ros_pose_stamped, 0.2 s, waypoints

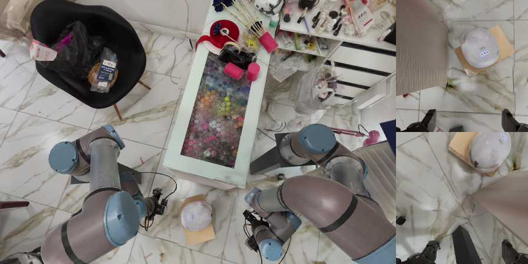R -302 -280 626, 28 -5 -96, 71 68 17, 88. L -191 199 616, 6 -13 -99, -94 32 -10, 88. Camera -182 -13 1858, 27 -2 -96, -8 -100 -1
right_pose: {position: {x: -0.3017, y: -0.2800, z: 0.6256}, orientation: {x: 0.399, y: 0.905, z: 0.033, w: 0.143}}
right_gripper: {position: 0.0876}
left_pose: {position: {x: -0.1911, y: 0.1988, z: 0.6163}, orientation: {x: 0.577, y: -0.813, z: 0.070, w: 0.013}}
left_gripper: {position: 0.0876}

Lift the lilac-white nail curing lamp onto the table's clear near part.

right_pose: {position: {x: -0.3096, y: -0.2750, z: 0.6027}, orientation: {x: 0.414, y: 0.898, z: 0.053, w: 0.139}}
left_pose: {position: {x: -0.2019, y: 0.1979, z: 0.5962}, orientation: {x: 0.581, y: -0.810, z: 0.078, w: 0.024}}
